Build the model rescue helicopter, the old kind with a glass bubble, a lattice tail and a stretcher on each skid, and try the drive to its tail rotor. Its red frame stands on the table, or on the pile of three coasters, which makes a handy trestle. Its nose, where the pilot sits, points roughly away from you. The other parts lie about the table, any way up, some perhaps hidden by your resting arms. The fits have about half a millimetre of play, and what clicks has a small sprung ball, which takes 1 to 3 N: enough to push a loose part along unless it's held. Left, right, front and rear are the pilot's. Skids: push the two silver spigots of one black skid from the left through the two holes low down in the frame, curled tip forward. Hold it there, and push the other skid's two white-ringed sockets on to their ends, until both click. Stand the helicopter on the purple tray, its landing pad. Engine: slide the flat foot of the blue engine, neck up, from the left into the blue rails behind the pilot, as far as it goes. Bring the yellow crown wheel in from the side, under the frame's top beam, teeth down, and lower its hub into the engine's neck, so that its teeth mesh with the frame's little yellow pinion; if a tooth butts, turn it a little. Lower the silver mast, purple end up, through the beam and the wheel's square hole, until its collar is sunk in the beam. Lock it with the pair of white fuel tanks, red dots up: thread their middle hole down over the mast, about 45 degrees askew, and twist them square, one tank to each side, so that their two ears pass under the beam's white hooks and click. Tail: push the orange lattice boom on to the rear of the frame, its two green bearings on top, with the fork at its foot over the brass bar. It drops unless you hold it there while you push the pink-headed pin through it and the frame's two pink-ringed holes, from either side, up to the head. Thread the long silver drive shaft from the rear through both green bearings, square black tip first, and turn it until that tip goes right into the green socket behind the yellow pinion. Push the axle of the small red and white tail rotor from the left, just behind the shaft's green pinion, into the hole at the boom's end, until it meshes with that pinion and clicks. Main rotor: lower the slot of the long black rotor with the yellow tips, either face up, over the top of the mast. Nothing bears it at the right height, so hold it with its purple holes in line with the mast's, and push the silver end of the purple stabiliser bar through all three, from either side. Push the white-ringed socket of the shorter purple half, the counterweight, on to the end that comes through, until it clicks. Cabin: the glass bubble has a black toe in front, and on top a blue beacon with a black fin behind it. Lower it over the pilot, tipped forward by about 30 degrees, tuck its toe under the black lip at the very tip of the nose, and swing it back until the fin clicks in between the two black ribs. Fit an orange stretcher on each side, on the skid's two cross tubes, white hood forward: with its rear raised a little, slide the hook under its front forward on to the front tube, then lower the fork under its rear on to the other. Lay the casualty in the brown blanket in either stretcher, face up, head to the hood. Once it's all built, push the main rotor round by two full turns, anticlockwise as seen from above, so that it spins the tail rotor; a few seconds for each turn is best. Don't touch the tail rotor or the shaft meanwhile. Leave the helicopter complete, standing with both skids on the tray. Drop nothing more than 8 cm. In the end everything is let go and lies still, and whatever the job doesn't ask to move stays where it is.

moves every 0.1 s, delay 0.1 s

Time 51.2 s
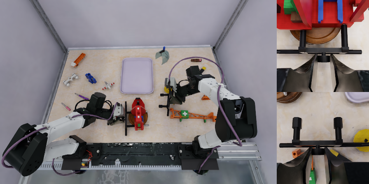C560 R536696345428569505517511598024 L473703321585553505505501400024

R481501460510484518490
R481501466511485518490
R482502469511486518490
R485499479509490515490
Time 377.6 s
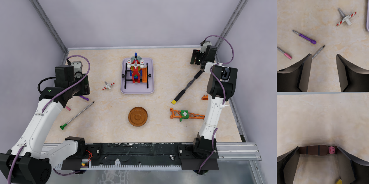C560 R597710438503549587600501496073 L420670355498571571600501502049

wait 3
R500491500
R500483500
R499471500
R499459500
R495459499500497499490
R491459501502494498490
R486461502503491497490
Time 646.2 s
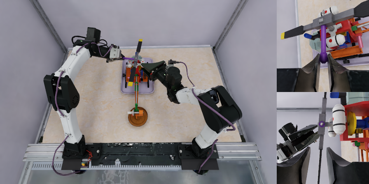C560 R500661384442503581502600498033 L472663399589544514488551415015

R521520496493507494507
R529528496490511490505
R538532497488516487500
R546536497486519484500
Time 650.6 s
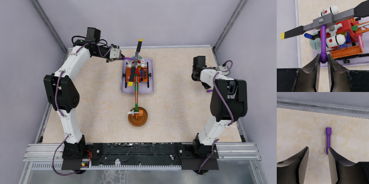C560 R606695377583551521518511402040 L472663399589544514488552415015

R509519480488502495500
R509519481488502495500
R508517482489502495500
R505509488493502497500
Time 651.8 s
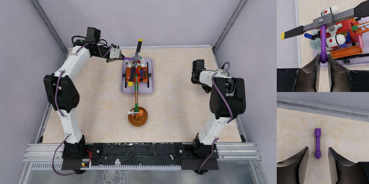C560 R608700372586549513516499401040 L472663399589544514488552415015

R499498502
R501502502
R502506502
R504513503
R505518503
R504519502
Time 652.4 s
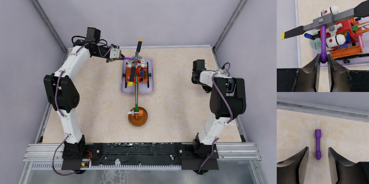C560 R609701372586549513515500401040 L472663399589544514488552415015

R503520502
R502518503
R501514503
R501515502
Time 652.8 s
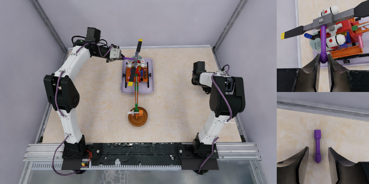C560 R610704372587548513515500401040 L472663399589544514488552415015

R501514501
R502516501
R502518501
R502518501
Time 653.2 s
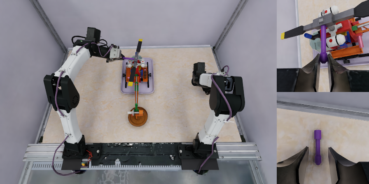C560 R611706372587548513515500401040 L472663399589544514488552415015

R500515501
R499512502
R499509502
R499509502
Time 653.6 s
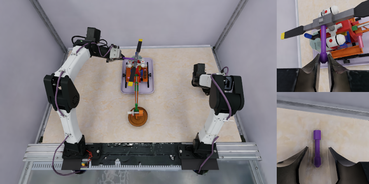C560 R612708372587548513515500401040 L472663399589544514488552415015

R499509501
R498509501
R498508500
R498506500
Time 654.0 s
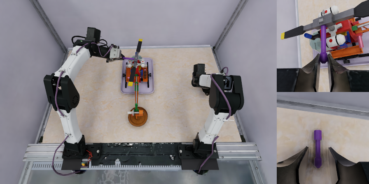C560 R612709372587548513515500401040 L472663399589544514488552415015

R498504501
R499502501
hold
hold
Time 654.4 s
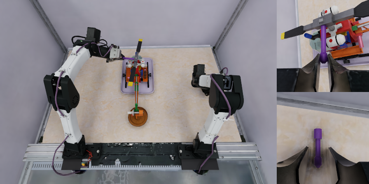C560 R611710373586549514516500401040 L472663399589544514488552415015

hold
hold
hold
R500500500500500499460
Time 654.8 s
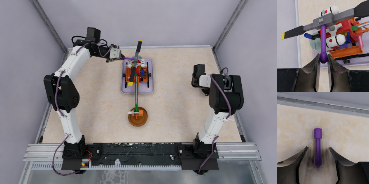C560 R611710373586549514516500401040 L472663399589544514488552415015

R500499500500500499460
R500499500500500499475
R500499500500500500489
R500499500500500500489
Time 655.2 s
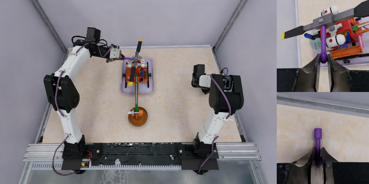C560 R611710372586549514516500401012 L472663399589544514488552415015

R500499500500500500489
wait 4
R500491500
R500483500
R499471500
R499459501
R494459507500497502490
R490464512500493503490
R484474512497489506490
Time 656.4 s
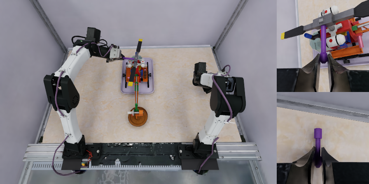C560 R611704371586550513517497401012 L472663399589544514488552415015

R481482509493486509490
R475480512492482511490
R470477516492479512490
R467474518492477513490
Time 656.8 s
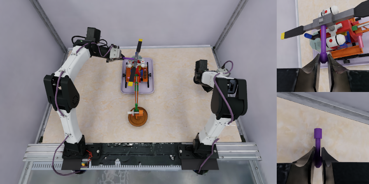C560 R607702371579559517530488405012 L472663399589544514488552415015

R465474518491475514490
R465476516491474514490
R464477515491473514490
R463477514492472513490
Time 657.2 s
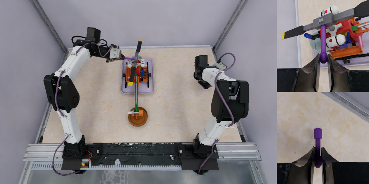C560 R600699374568569525548483414012 L472663399589544514488552415015

R463475515493472513490
R463474515494471513490
R463473515495471512490
R462473514496470512490
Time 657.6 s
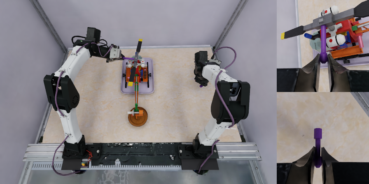C560 R592696376552579531569481430012 L472663399589544514488552415015

R461472514497469512490
R461472514498469512490
R461470514500469512490
R460470514501468512490
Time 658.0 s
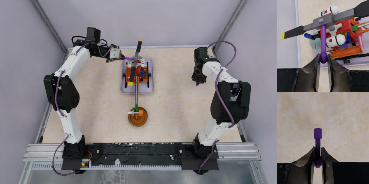C560 R583694378535586536586485452012 L472663399589544514488552415015

R460470514501468512490
R459469514503468512490
R459469514504468512490
R458472513504467512490
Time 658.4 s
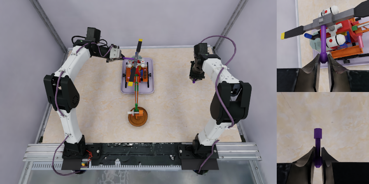C560 R575690380516590540597492478012 L472662399589544514488552415015

R458472512504467512490
R458472513506467512490
R458474513506467512490
R458477512506467512490
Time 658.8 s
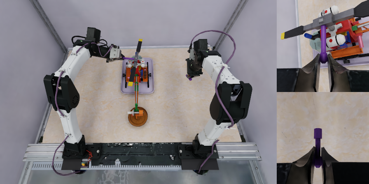C560 R567685382497590543600501505012 L472662399589544514488552415015

R458477512507467513490
R457478512508467513490
R457479510508467513490
R456477510509467513490
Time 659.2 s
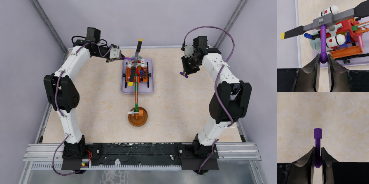C560 R559681384478588543595508532012 L472663399589544514488552415015

R455476511510467514490
R456476510512468514490
R456476509512468514490
R455475508513468515490
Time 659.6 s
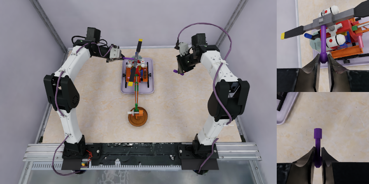C560 R550678386460583539582513556012 L472663399589544514488552415015

R455473510514468515490
R455473509515469516490
R455473507516469517490
R455473506516470517490
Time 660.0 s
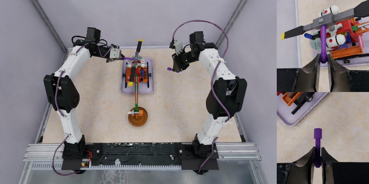C560 R542675389444575535564513576012 L472662399589544514488552415015

R455471507517470518490
R454470508518470518490
R455469506519471519490
R451468505516473517490
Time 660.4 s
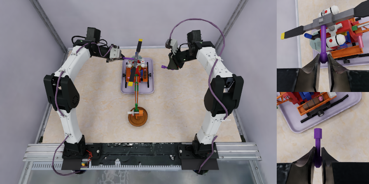C560 R534673391429564528543508590012 L472662399589544514488552415015

R450466505512477515490
R452467506510481512490
R457471501506485510490
R464476497502489509490
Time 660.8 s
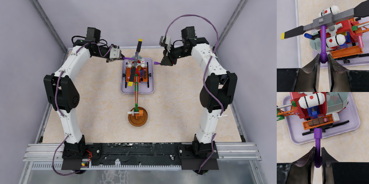C560 R523668394420556521525500597012 L472662399589544514488552415015

R470479497501491508490
R474481497500492508490
R476483496500494507490
R476483496500494507490
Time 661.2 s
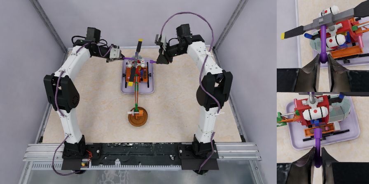C560 R518666395418555517520499598012 L472662399589544514488552415015

R476484495500495507490
R476484497500496507490
R477485497499496507490
R479485499500497507490
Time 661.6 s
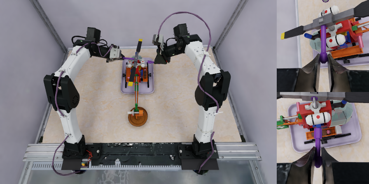C560 R515666395418555516518500598012 L472662399589544514488552415015

R483484500501497507490
R485484499501497506490
R487484499501497506490
R487484499501497506490
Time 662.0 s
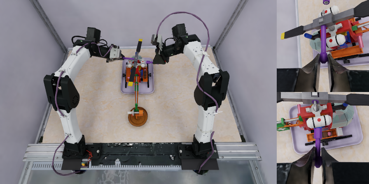C560 R513666395418555515518501598012 L472662399589544514488552415015

R487484499501497506490
R488486498501497506490
R490490498500497505490
R494495498500498503490
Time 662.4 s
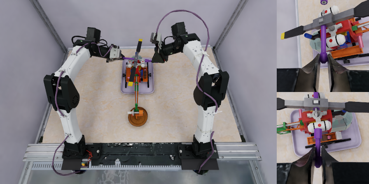C560 R511663395416552514517500599012 L472662399589544514488552415015

R498497500
hold
hold
hold
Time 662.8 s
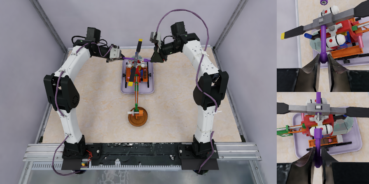C560 R510662394414550513515501599012 L472662399589544514488552415015

hold
R498501501
R495501502
R493501502
R492501503
R492501504
R493501504
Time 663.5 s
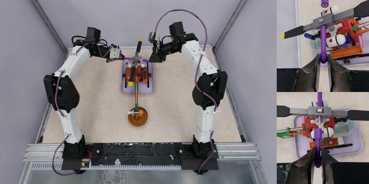C560 R507662394414549512514501599012 L472662399589544514488552415015

R496501504
R499501503
R501501504
R502501504
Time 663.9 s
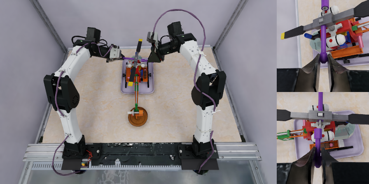C560 R506661394414549512514501599012 L472662399589544514488552415015

R502502504
R502502503
R502503504
R502502503
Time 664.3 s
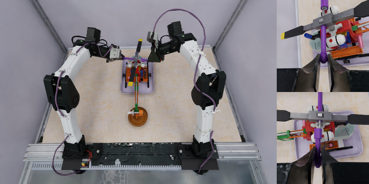C560 R506661395414549512514501599012 L472662399589544514488552415015

R501502503
R501501502500501500492
R501500501500501500492
R500500500500500500492
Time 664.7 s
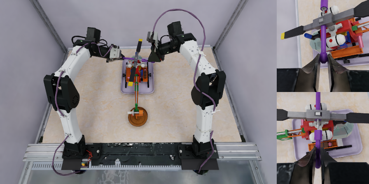C560 R506662395414550513515501599009 L472662399589544514488552415015

hold
hold
hold
R500500499
R499499499500499501492
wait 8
R499499499
R498499499
hold
hold
hold
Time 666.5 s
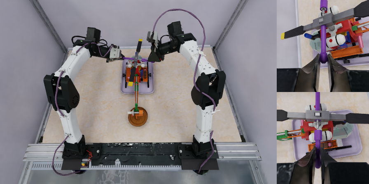C560 R506662396414549513515501599009 L472662399589544514488552415015

hold
R498499500
R497499501
R495499501
R494500501
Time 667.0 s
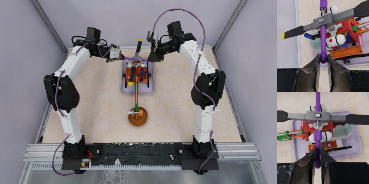C560 R505661396414549513515500599009 L472662399589544514488552415015

R494501500
R495501501
R497501502
R497500501
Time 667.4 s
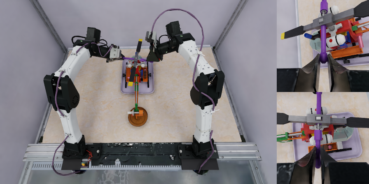C560 R504661396414549512514500599009 L472662399589544514488552415015

R498501501
hold
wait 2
R496500501
R493500501
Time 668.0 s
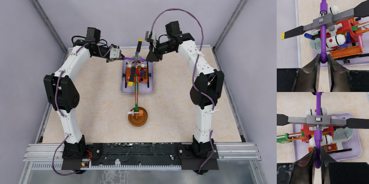C560 R503661396413548512514500599009 L472662399589544514488552415015

R492500501
R492500501
R490500501
R489499501
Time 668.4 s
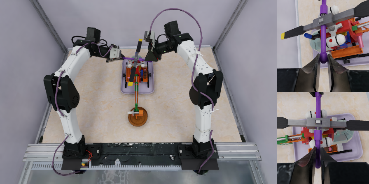C560 R502661396414549513515501599009 L472662399589544514488552415015

R491499501
R494500500
R495500500
R496500500
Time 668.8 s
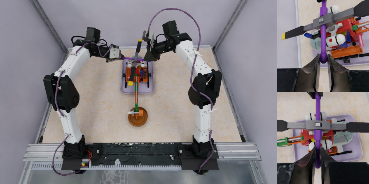C560 R500661396414549513515501599009 L472662400589544514488552415015

R496500500
R496500500
R496500500
R496500500
R497500500
R497500500
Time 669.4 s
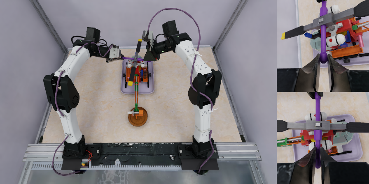C560 R500661396414549513516501599009 L472662400589544515488552415015

R497500500
R497500499
R498500499
R498500499
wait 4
R499500499501499501526 L500500500500500500525
R499501499500499501526 L501500500500501500525
R499501499500499501523 L501500500500501500523
R509504501
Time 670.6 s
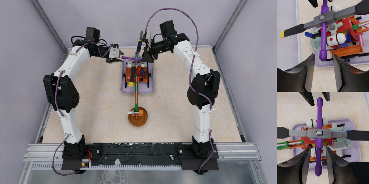C560 R496660395413548512512498599033 L471662400589544515488552415038

R515505504497503499500
R516506504497504498500
R514506503497503498500 L500503499
R508505500497502498500 L500503499
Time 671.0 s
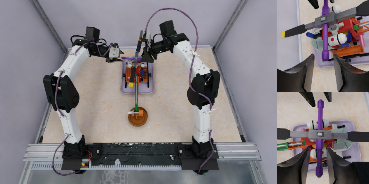C560 R497660396413547512513498599033 L471661400589544515488552416039

R503503497 L500504499
R500502498 L500503500
L500503500
hold
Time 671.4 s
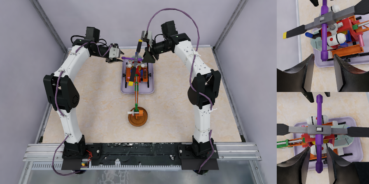C560 R498661396413548512514501599033 L471662400588544514488552415039

hold
hold
hold
hold
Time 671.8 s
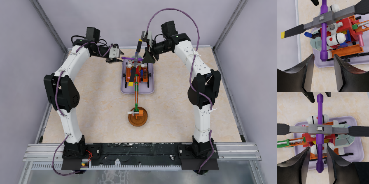C560 R498661395413549512514501599034 L471663400588545514488552415039

hold
hold
hold
R500498501
R500498501
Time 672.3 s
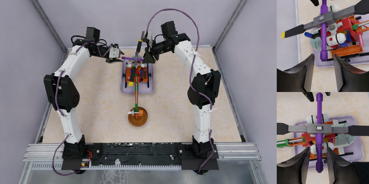C560 R499662396414549512514501599034 L471662400588544514488552415039

R500498501
R505493501 L495496499
R509488501 L490492497
R515480499 L484486494
R520475498 L480479491
R523474496 L475474490501498500500
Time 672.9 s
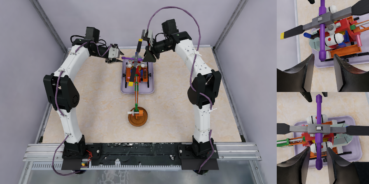C560 R501657396414549514515499599033 L470661399589544513487551415039

R521477493498500501500 L475472488
R512485489493502500500 L484472487498496502462
R503492486489504500500 L493469488497494504462
R498494484485508500500 L500468488495490506475
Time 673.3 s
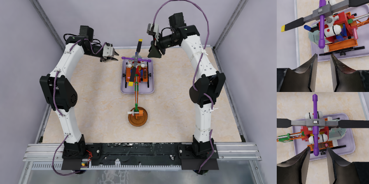C560 R506651396415550516518499598033 L464659398588545514489548413013

R498494484482512500500 L500472489492485509500
R498492481479516499500 L503475487490481510500
R496489476478519499500 L504475487489477511500
R495486470478520499500 L503477488489473510500
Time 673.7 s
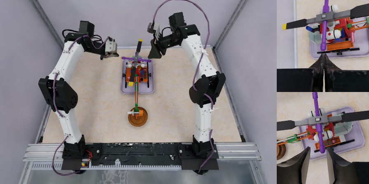C560 R506652394418554517531517594034 L467653395583552518496539408000

R495482465479521499500 L502477490490471508500
R496478465482522500500 L502478491491469506500
R495478465483523501500 L503481493493467504500
R495482464483524501500 L503486493493466502500
